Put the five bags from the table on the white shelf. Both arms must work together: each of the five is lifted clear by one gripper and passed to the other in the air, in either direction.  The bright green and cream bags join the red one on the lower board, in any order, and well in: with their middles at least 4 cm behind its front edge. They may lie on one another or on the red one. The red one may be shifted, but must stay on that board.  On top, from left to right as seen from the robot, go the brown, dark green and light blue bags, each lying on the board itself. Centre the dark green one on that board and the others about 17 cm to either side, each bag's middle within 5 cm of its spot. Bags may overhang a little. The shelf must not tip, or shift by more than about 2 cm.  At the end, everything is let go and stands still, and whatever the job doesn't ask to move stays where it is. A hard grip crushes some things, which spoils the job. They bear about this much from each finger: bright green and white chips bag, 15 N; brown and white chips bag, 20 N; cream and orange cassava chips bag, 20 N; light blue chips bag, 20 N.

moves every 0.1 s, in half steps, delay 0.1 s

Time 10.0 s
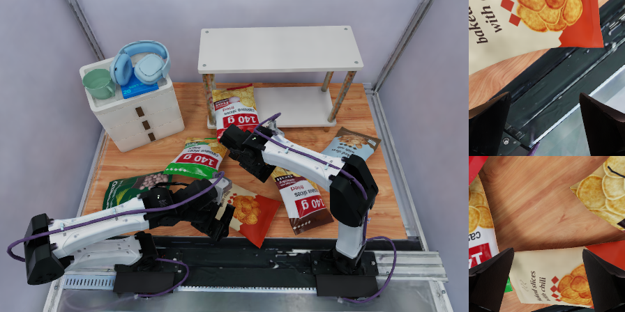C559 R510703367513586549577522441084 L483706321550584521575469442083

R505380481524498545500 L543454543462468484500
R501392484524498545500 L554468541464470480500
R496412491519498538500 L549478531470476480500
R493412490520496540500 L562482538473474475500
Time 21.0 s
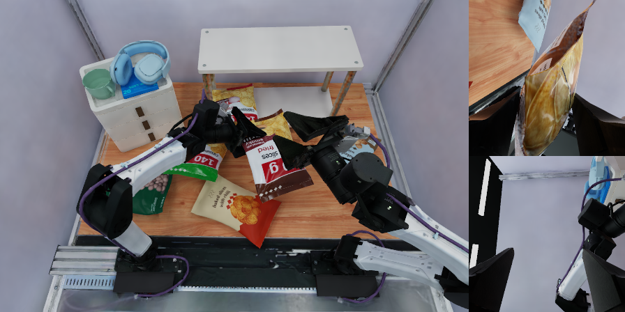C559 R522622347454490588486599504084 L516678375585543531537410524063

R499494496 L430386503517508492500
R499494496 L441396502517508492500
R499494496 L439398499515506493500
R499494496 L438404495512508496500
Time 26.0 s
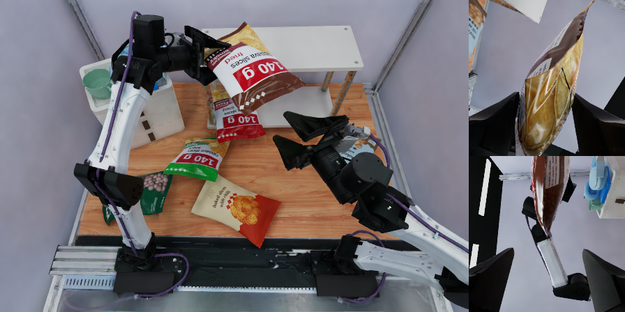C559 R522622347454490588486599504084 L495622400585529545512408537063

R498494497 L498482491
R499494496 L498484491
R499494496 L498484491
R494496515 L498490494
R489498531502498506500 L500496497502500499500
R480502556503496508500 L500496497
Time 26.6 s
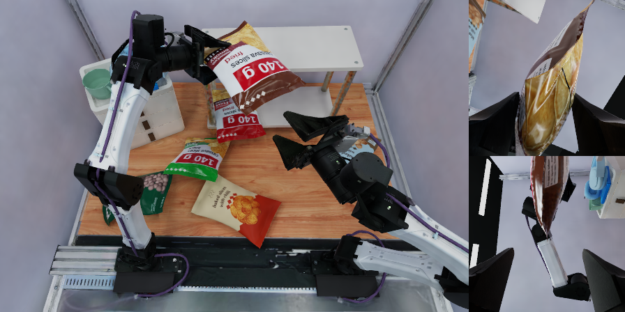C559 R522622348454490588486599504084 L496622400585529545512408537063

R472504572503494510500 L500496497
R473502551504492509500 L499498496
R468490540504488509500 L499498496
R464478535506488508500 L499498496
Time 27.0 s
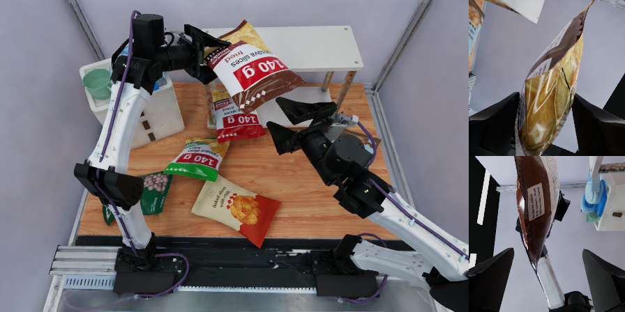C559 R519626360457492590486599502084 L496621400585528545511408536063

R466460541509490511500 L499498496
R466452551510492510500 L499498496
R471440545511492511500 L499498496
R473446541510492510500 L506500485500506500500
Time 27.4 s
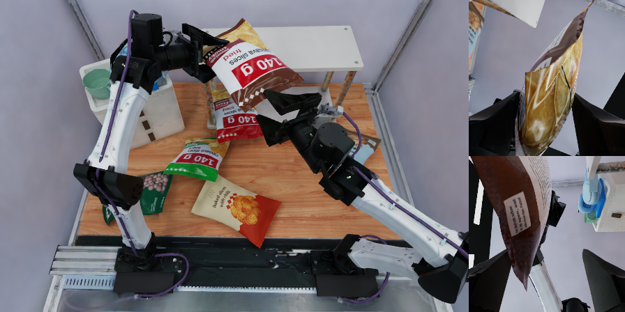C559 R514628367456493589486599501084 L494621402583528548510407536063

R476458534508494507500 L506498485500506500500
R477466533505494504500 L508498484500508500500
R481472527504494502500 L508498484500508500500
R485476524504494502500 L508498484500508500500
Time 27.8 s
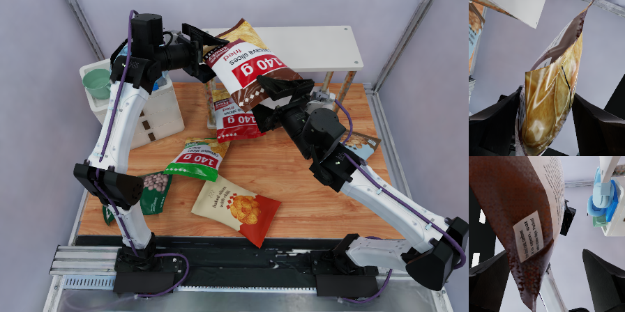C559 R510623375455490589483599503084 L494621402583528548511407536063

R491480512504496502500 L508498484500506500500
R495482504 L506498485499506498500
R497484500 L506498485499506498500
R497486500 L506498485499506498500
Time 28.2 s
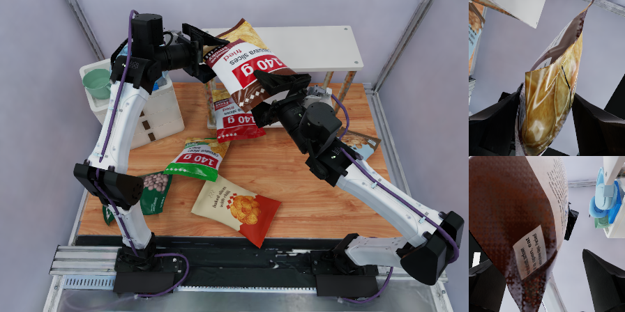C559 R509622377455489588483598504084 L495621402583528548511407536063

R497486500501496502494 L506498485499506498500
R497484500501496502494 L506498485499506498500
R497486500501496502487 L506498485499506498500
R497490500502496499487 L505498486499506498500
R497492500502496499487 L503498488
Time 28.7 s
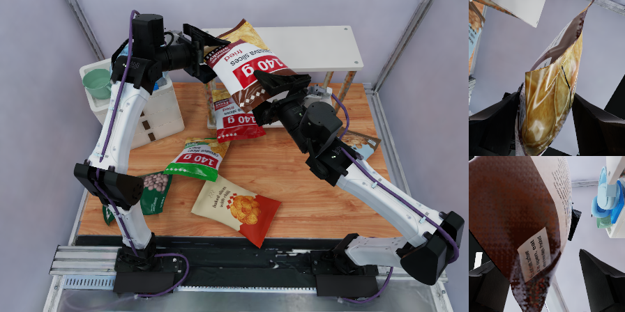C559 R509621377455488588482598504076 L495621402583528547511407536063

R496496501500496497487 L501496489
R496498501500496497487 L501494489
R496498501500496497487 L501494489
R496498501500496497487 L500496490
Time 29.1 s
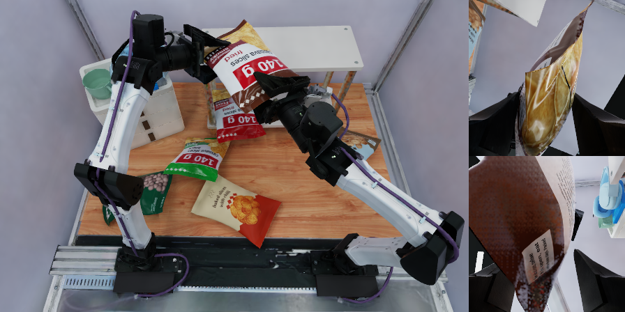C559 R509621377455487588481598504062 L495622401584528547511408536063

R497498500500496497487 L500496490
R496498501500496497487 L500496490
R496500501501496494494 L500494490
R496500501501498494494 L500496490
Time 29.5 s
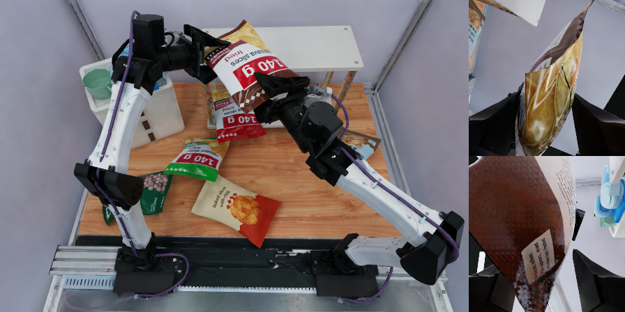C559 R509620377455487588480598504060 L495622401584528547511408537063

R496500501501498494494 L500494490500504500520
R496500501501498494504 L500494490500504500520
L500496490500504500516
R499492498 L498496494
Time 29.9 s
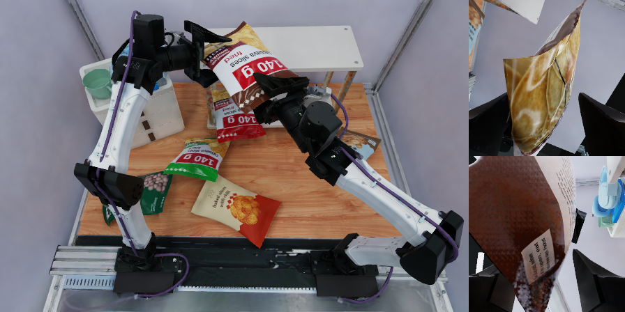C559 R508621378454488588480598503060 L496622401585528545511408537082

R500492497 L499496496
R500492497 L498498497
R499492498 L498498497
R499492498 L479492489
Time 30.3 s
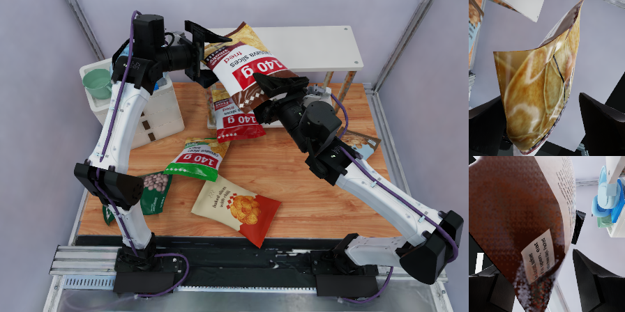C559 R508621378454488588481598503060 L496621400585528544511408537082

R500490497 L460488480
R499492498 L436480466
R500492497 L416474453
R502490499 L417474458502496503500
R493486518501504502500 L416478459504496505500
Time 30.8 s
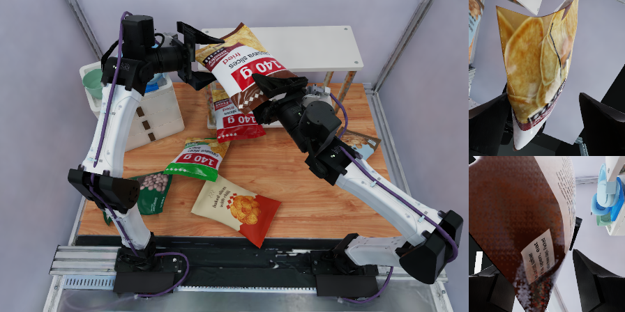C559 R508622377453489588481598503060 L490618396586527543510408537083

R484484538501510504500 L417486460501496504500
R481484545501512504500 L426496469499496506500
R478478557502516509500 L437500473496496505500
R482458562505520516500 L449504476496498505500
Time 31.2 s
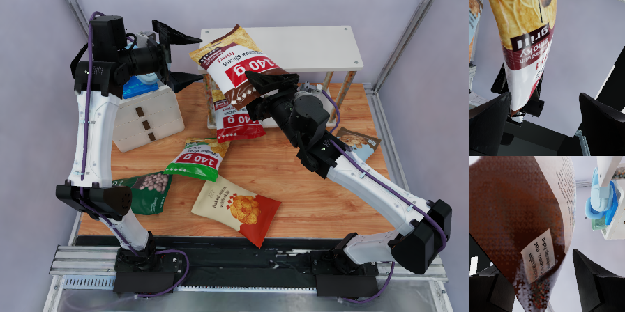C559 R504626384455494589484599498060 L478613389586524544509406534083

R481428565511522524500 L451510482495496506500
R481418567512524529500 L460512493495494506500
R480418566510524533500 L472510496498494507500
R481418565511524534500 L483506498499494506500
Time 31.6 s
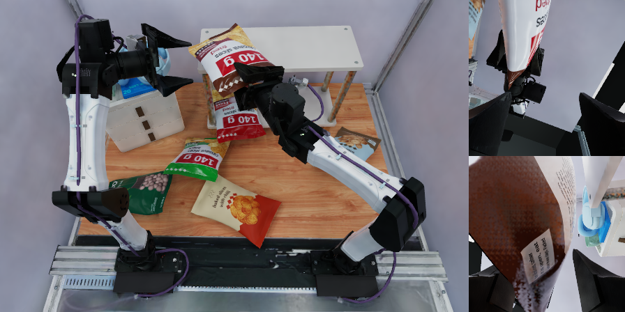C559 R498629397463498593485599496060 L473613387587525543509407536083

R483426566510524533500 L486504501500494507500
R483434566507524532500 L484506505500492507500
R483440566506522531500 L484508505499492508500
R483448563505522529500 L484512509498492507500
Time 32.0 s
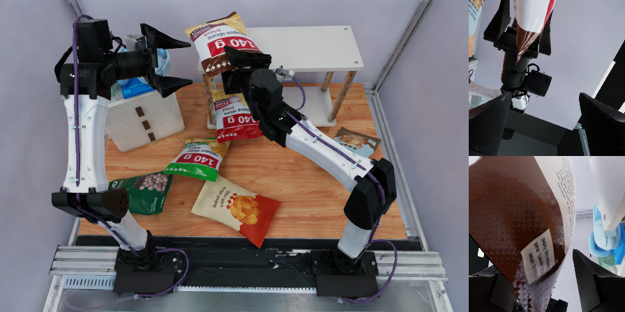C559 R492627410474497596478597497060 L473612385587525542509407535083

R484454555503520528500 L484512509498492507500
R488456547505518526500 L484512512498492507500
R492456536504516525500 L484512512498492507500
R499452518507512522500 L484512512498492507500
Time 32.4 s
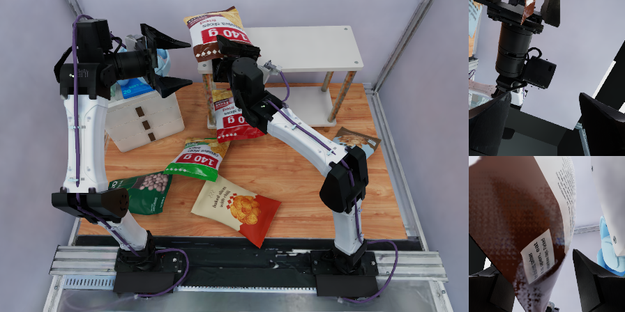C559 R487628421483498598472596497060 L473612385587525542510407535083

R503450510507512522500 L484512512498492507500
R505450506509510521500 L484514515498492507500
R505448506509510521500 L487514515496492505500
R504452505509508521500 L488516517496492505500
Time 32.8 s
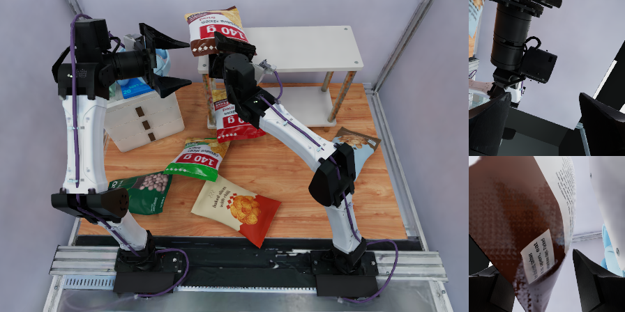C559 R485629426488499599469595497060 L473611384587525542510407534083

R504456505507508520500 L488516517496492505500
R502456503509506518500 L488516517496492505500
R502454503510506520500 L488516517496492505500
R504452499509506518500 L488516517496492505500
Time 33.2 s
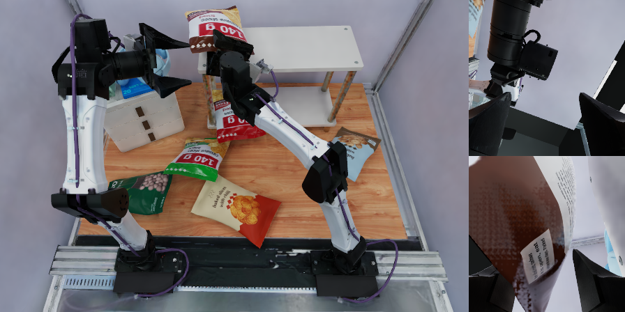C559 R484630429491499600467594498060 L473611384587525542510406534083

R508450494509504518500 L488516517496492505500
R509448488511504517500 L488516517496492505500
R509446486511502517500 L492514516495494504500
R511444484512502516500 L495512514497494502500
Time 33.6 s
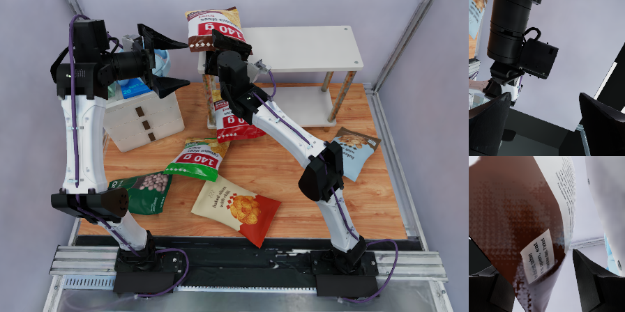C559 R484631431492500600466594497060 L472612385586526543511407535083

R509444486512502516500 L497510512
R509446486512502516500 L497508512
R509444486512502516500 L497508512
R509444486512502516500 L499508511
R509444486512502516500 L499508511
R509444486512502516500 L499508511
R509444486512502516500 L499508511
R509446486511502514500 L499508511
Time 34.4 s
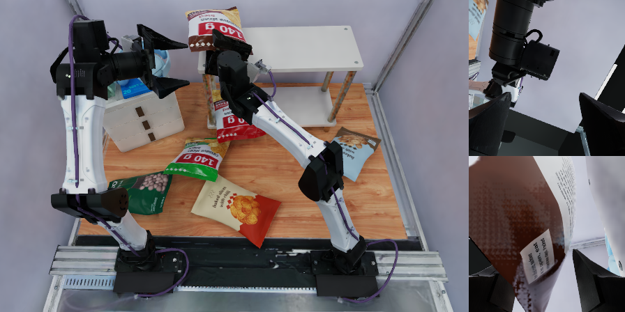C559 R484631431492500600465594498060 L472613385586526544511407535083

R507454487510500513500 L499508511
R507464490507500510500 L499506508
R505476494505500506500 L500506507
R505478494505500506500 L499506506
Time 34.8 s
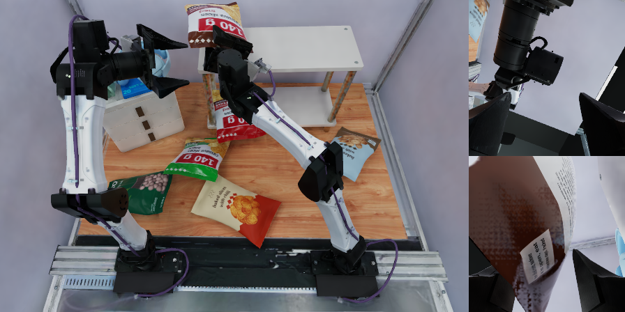C559 R484627430493497600462592500060 L471613386585527545511407535083

R505478494505500506500 L499506506
R505478494505500504500 L501504504
R504478492505500504500 L501504504
R504480492505500504500 L501504504
R504480492 L500502503
R504480492 L500504503
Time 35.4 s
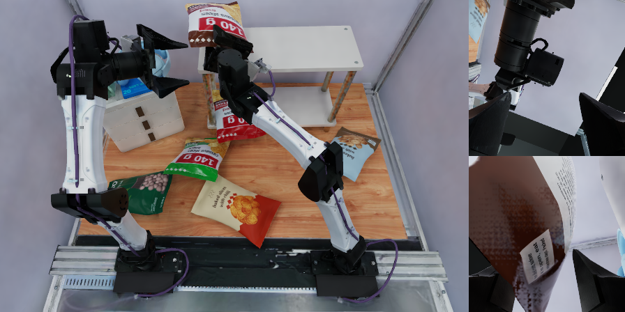C559 R484627430494496600461592501060 L471613386585527545511407535083

R505482494 L500504503
R504482495 L500504503
R502484493 L500502503
R504494492 L504514492503502508500
R506506488504500505500 L508524481509502516500
R505526484505502506500 L516540462519504528500
R509542478505502506500 L521552446525504536500
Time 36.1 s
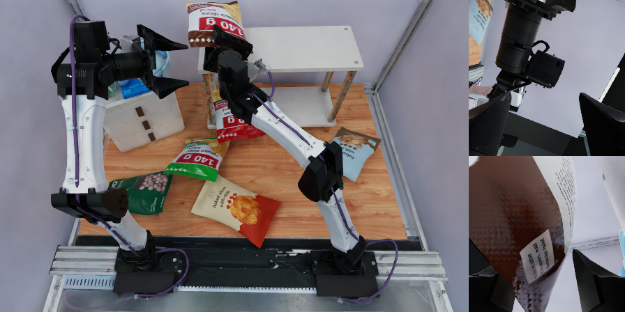C559 R484629430494496600461592502060 L471615387584529546514407534083

R514522472509502511500 L528552428533508543500
R518502468510502510500 L526550425538510546500
R515498476506502505500 L523552432541510547500
R512494483 L521562441538512549500
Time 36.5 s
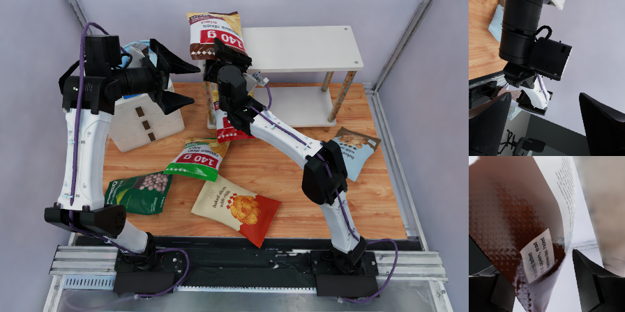C559 R484636428495493600457590505059 L476623377580538547532407520083

R512492486500500500525 L518568448535512549500
R510492487499500498525 L515566453538514549500
R509500488489500496520 L512568453538514549500
R505522494476500488500 L509564453538516549500
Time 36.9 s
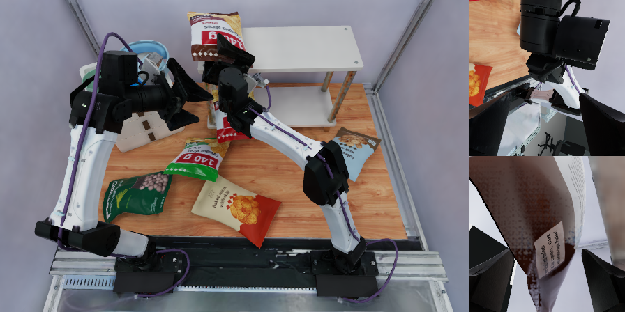C559 R485634427497490599455589508082 L480632368574548547553415503083

R501528482463496481500 L509560456539516548500
R500530470454492472500 L507558460540516545500
R499526440460486468500 L503558465537516542500
R502522413466482466500 L503550470538516539500
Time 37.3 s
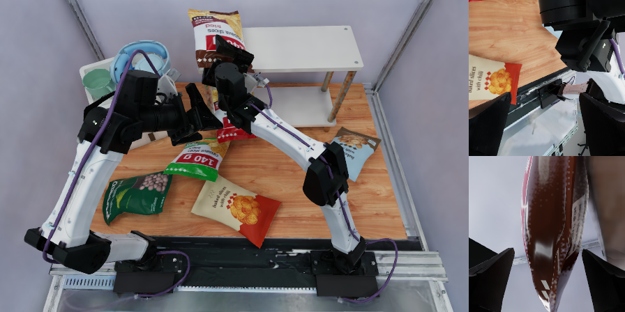C559 R484635426496502600459591497083 L483642359568557547570430485083

R505520411476482468500 L499534483534512532500
R504520406485480474500 L501532484532514528500
R502528408493480475500 L498534484532514528500
R501542416496482475500 L499532483528514527500
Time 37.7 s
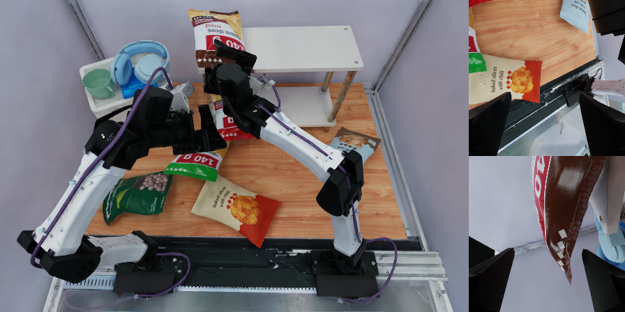C559 R484631413489509599465593488083 L484649353562561549578445470083

R502526413500476477500 L500534477529516528500
R503504409504470479500 L500536477532518528500
R507496424504472482500 L501532482529516525500
R514498423504464479500 L498536481531518527500
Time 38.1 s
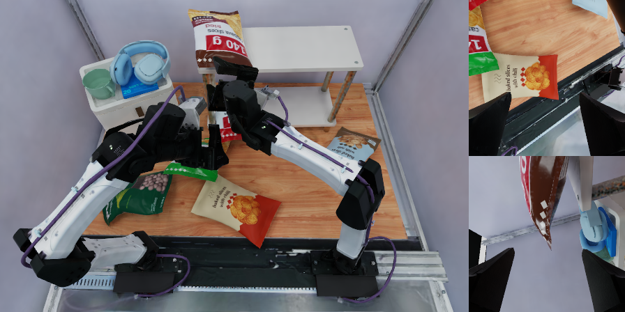C559 R484634401480510597473595485083 L484656348559564549580460456083

R514514423501456474500 L498536481535518529500
R516544422497448467500 L499546476536522533500
R516554422498442464500 L497550472537524535500
R521568429499440463500 L493548480540524535500
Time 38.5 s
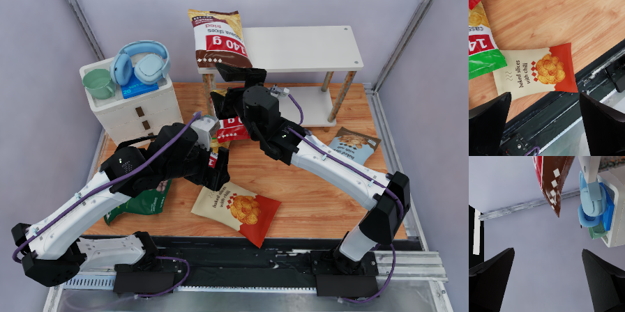C559 R487629389462507592480597484083 L485664342556567550578478442083

R521580429498438461500 L491550482540524535500
R517594427498436461500 L491546484541526534500
R513598425498434461500 L492546486541526534500
R514608423498434458500 L492544486542526531500
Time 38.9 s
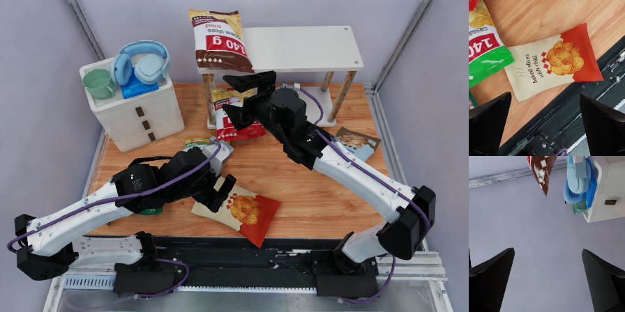C559 R492633381442510581494598484083 L484673336552568551570501428083

R516612422498434458500 L493544488542526531500
R519618420498434458500 L491544489542526531500
R524622419498434461500 L491542492542526531500
R526626419498434461500 L492542493540526530500
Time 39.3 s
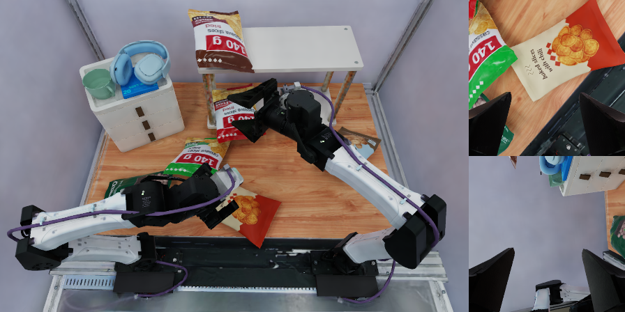C559 R495641375426517566510598485083 L484681332550568554557522420083

R530628421499434463500 L492542493540526530500
R523604435498448471500 L494524499530518520500
R526604435497448472500 L496524501532518518500
R529610435495448474500 L497524500533518520500
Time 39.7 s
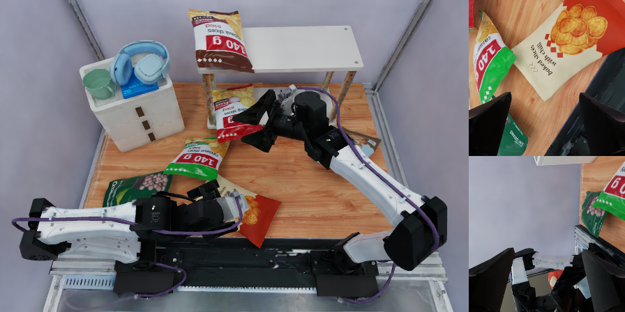C559 R499653368415527546526596492083 L483689328548568556538542418083

R527604447493456475500 L496524498528516517500
R532620450491454474500 L496528495530518520500
R534630449488450474500 L497530500531518521500
R532618453487456477500 L496526498529516518500
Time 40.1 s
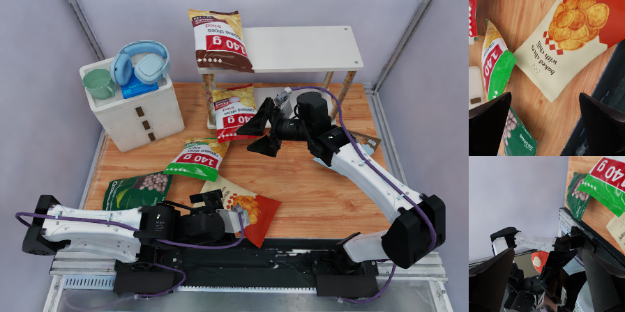C559 R502660363411532532534594501083 L482694327548565559526553420083

R535622450486452478500 L496530498529518521500
R537620446487450480500 L497532500531520521500
R535606450488454484500 L497530500527518519500
R536604455486452485500 L497534500529518521500
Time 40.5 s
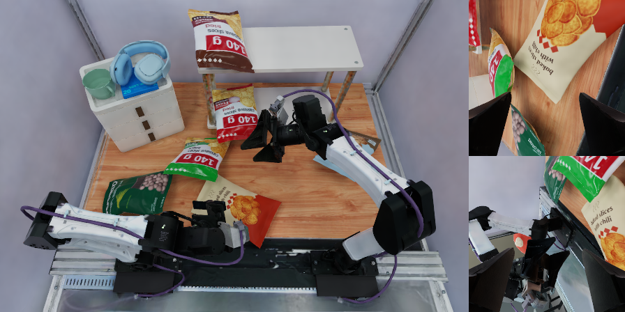C559 R506676360410543512544590508083 L482700325548563561510565425083

R537594456490450490500 L500532500530518520500
R534580459491452492500 L499532498529518518500
R540586457488452494500 L499536498530520523500
R542588453485452494500 L500536500530520520500
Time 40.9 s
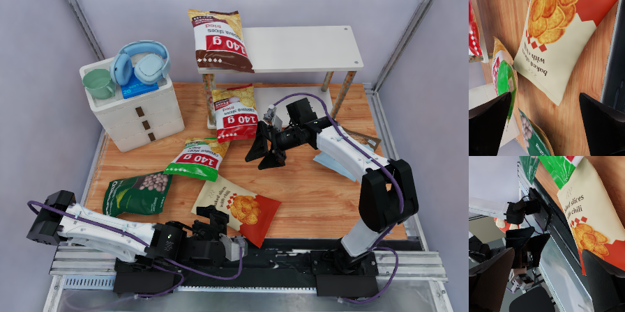C559 R510689360414550496549586516083 L481707323549562562494573432083

R539578455485454497500 L500534500529520518500
R541580451482452496500 L500542500530522520500
R543576447480452497500 L500542500530522520500
R541562448480456500500 L503538500529520518500
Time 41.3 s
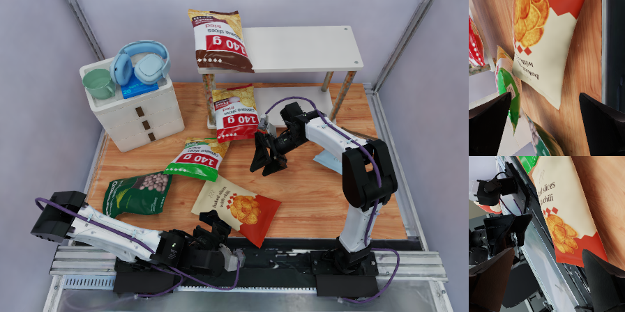C559 R514703359420555478550583525083 L481714322550560563479578441083

R543556447478460501500 L502532503527516515500
R541544446478464501500 L505520504522514509500
R540534450478468501500 L505516504519510505500
R538528451479472499500 L502512503516508505500
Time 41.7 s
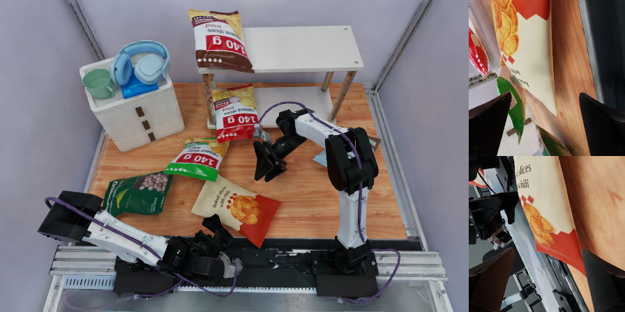C559 R517713358425555464545583533083 L481721322550559563468580450083

R533516454479478499500 L502508503514506505500
R532510456476482498500 L499502506512504503500
R528504458476486498500 L498498504511502501500
R528504458474488499500 L496498505510500503500
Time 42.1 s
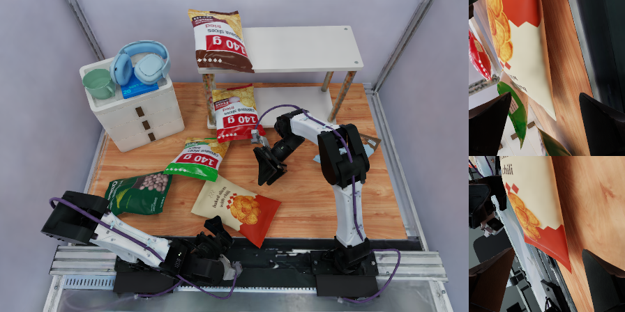C559 R520718356430556455541583538083 L482723322552558563464581454083

R528504458473488498500 L494498505510500503500
R528502458473490498500 L492498506508500504500
R528500461473490498500 L492498506508500504500
R524494462473494498500 L492498506508498504500
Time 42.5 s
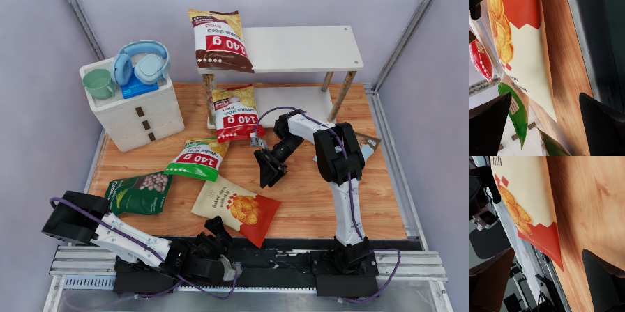C559 R521722355434555450538583541083 L482723322552557563464582455083

R520488464475496497500 L492498506508498504500
R518484464475498497500 L492498506507498502500
R516482462475500497500 L492498506507498502500
R515482463473500498500 L492498506507498502500
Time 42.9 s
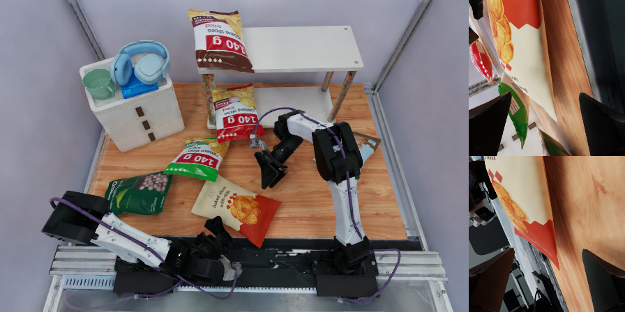C559 R522723355435556448538583542083 L482723322552557563464582455083

R515482463473502498500 L492498506507498502500
R515482463473502498500 L492498506507498502500
R515482463473502498500 L492498506507498502500
R515482463473502498500 L494498505507500502500
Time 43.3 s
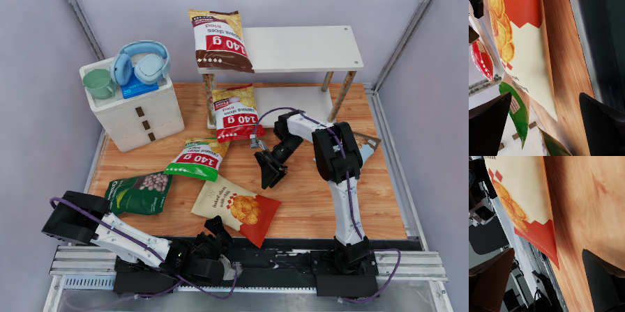C559 R522723355435556448537583542083 L482723322552557564465582456083

R515482463473502498500 L494500502
R515482463473502498500 L496500501
R515482463473502498500
R513482465475502497500
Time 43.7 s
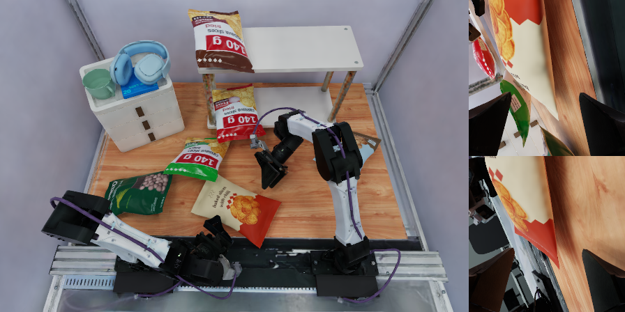C559 R523723355435555447537583541083 L481723322552556565464583457083

R510484467476502498500
R505486471480502497500
R503486475482502499500
R502488476483502498500
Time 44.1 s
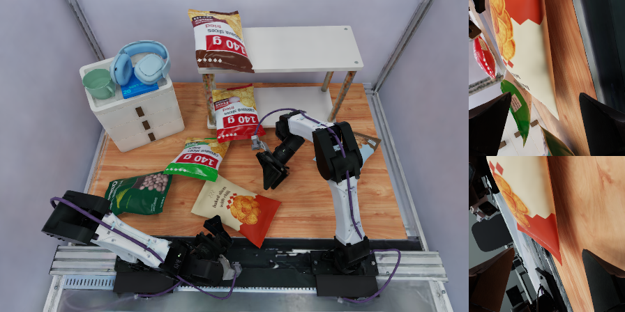C559 R524722354436554445538584539083 L481722322552556565464583457083

R502488476483502498500
R502488476483502498500
R502486476484502499500
R502486476484502499500
R502488476483502498500
R502488476483502498500
R502488476483502498500
R502488476483502498500
R503488478483502498500 L503504508505500496500
R503488478484502499500 L507506515510500493500
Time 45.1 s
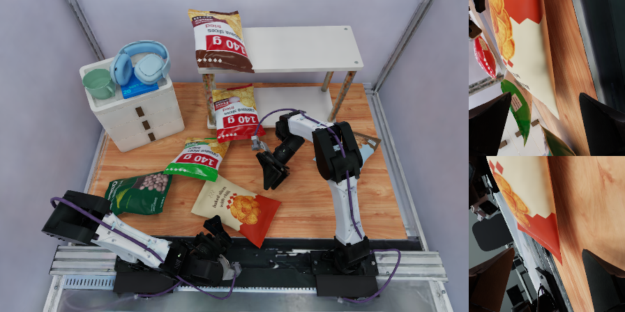C559 R524722354436554445538584538083 L481722322552556565464583458083

R501488479486502498500 L508504514508500491500
R497490480486502501500 L517496515511500484500
R492492476485504504500 L525490516510500477500
R488494474484504505500 L525494523513498475500
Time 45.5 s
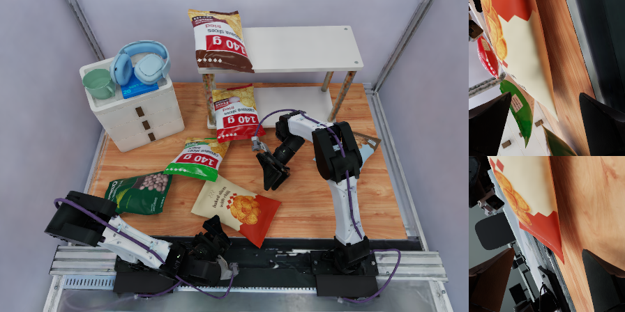C559 R524722353436553444538585537083 L480725324553552567462585464083

R488494474485502504500 L524492522512498476500
R482496476486502505500 L532486518509500476500
R479498476486502508500 L538480514506500475500
R475498471484502509500 L537482515505500476500
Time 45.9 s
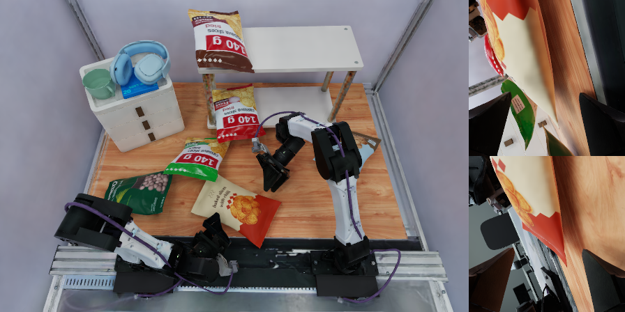C559 R524722351435550443537587533083 L481727327555545571465589470083

R473500471486502511500 L535484513504500479500
R473500471486502511500 L533486513503500480500
R472500473489502511500 L532486508499500483500
R471502475489502511500 L530488507496502485500
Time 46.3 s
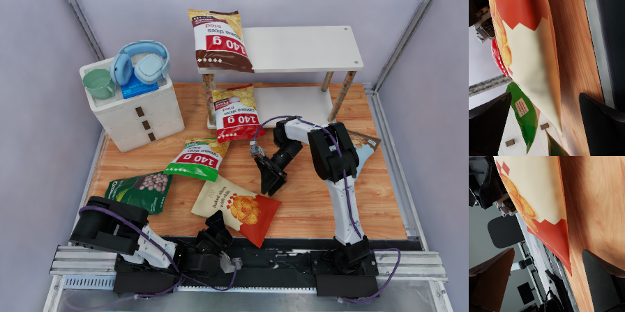C559 R521723349433545441534589529083 L484726329556539573469592474082

R473502475489502511500 L528490507496502488500
R471498475489502509500 L525490503494502489500
R472494476492502506500 L523494497494504489500
R469492476494502505500 L522492496493504490500
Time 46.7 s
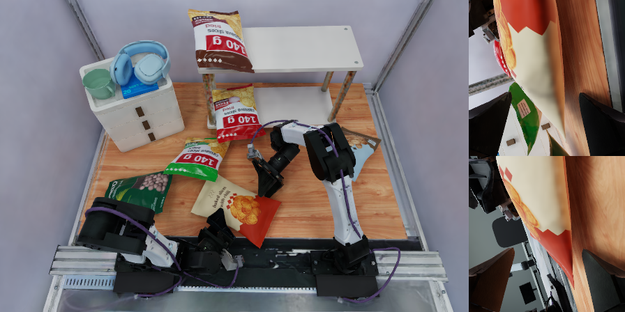C559 R518724346431541440531591526083 L484726331556538574471592475082

R470490477492504503500 L522492496491504489500
R470482480494504502500 L522494496493504490500
R471476482494504502500 L520494497493504490500
R469468483496504501500 L520494497493504490500
